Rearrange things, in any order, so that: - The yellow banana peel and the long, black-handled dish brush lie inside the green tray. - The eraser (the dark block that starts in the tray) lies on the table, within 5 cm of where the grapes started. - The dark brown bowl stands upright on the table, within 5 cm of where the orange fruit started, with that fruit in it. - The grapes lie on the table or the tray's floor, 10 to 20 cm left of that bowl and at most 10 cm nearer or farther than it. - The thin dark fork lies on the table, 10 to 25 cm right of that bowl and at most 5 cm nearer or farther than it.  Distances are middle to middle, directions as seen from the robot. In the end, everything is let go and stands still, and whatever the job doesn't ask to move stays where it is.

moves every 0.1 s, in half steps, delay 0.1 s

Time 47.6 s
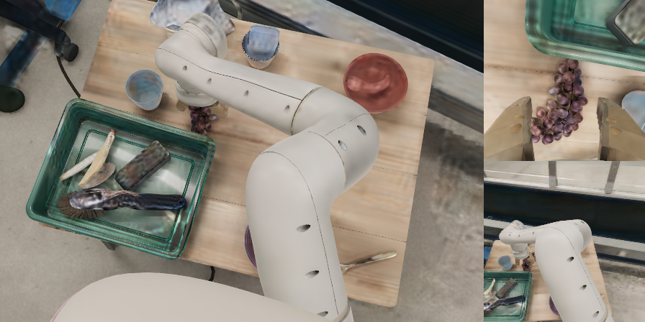C573 R479811374499600504599501487080e523694304

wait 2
R500514500
R500528500
R501548498
R501560496
R500556494
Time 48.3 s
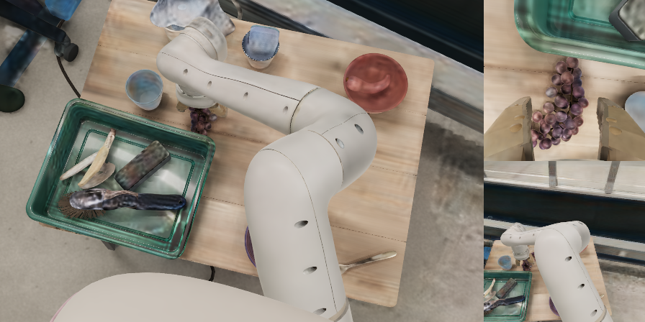C573 R479817375499600506599502487080e522697306

R500548494
R501534496
R503522495
R503512497498500499460
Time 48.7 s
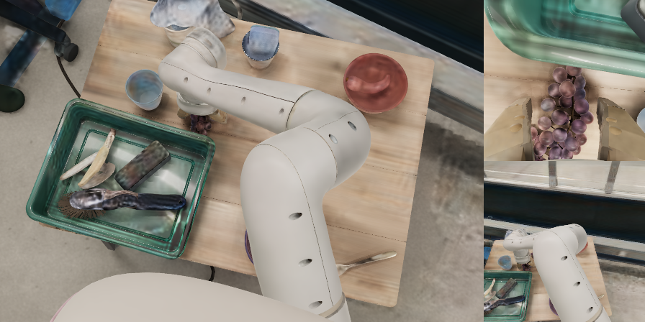C573 R478825374499600505599502487080e521701308

R501506498498500499460
R501504498499500498460
R503504497500500500460
R501504498500500500460
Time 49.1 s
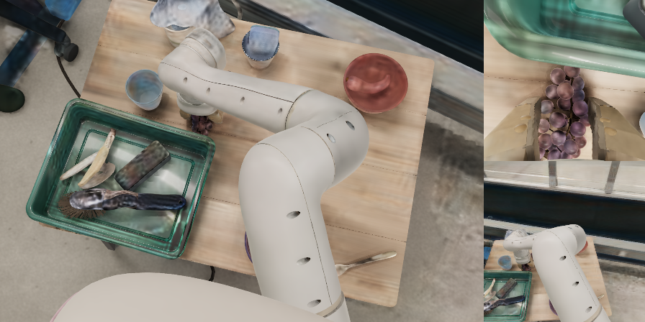C573 R478826374499600505599501486057e521701309

R501502498500500500460
R501502498
R504494505
R506484515
R505466517
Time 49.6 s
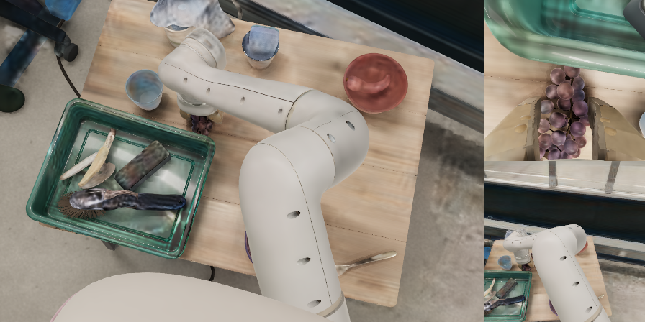C573 R479825375499600505599501487056e521701308

R505454515
R502450514
R501454512
R500472506
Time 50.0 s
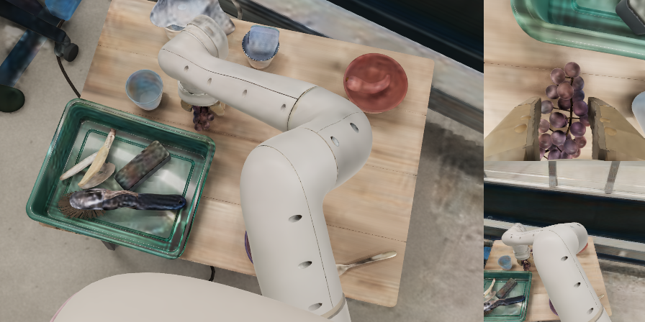C573 R480818377500600504599501487056e521699307

R499486504
R499494502
R499496502
R501496502
R501496502
hold
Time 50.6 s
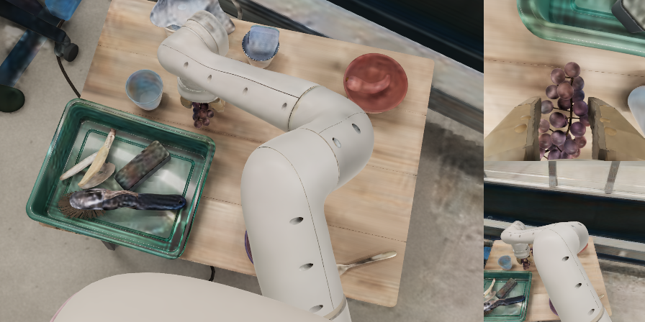C573 R480815377499600505599501486056e521697307

hold
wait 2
R500478500
R500454500
R503426482
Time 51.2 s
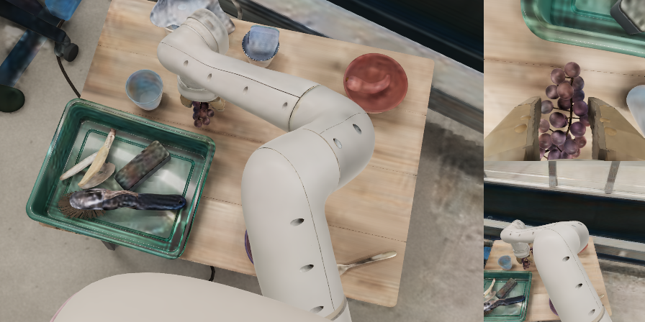C573 R480812377500600504599501486056e522695305

R508412462
R518424428500492500490
R524444403500486500490
R528466390500484500490
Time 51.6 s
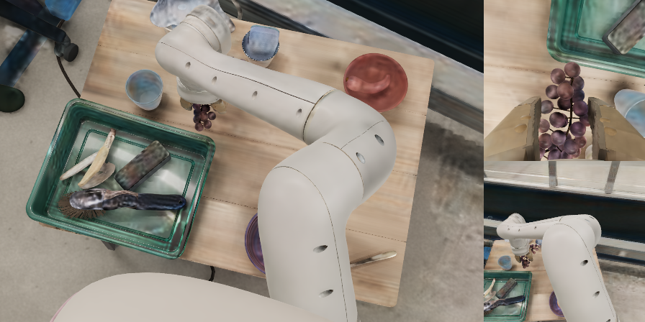C573 R482797367500600504599501490056e528684296

R529478387500482500490
R532490382500482500490
R530494383502482499490
R532502384502482499490
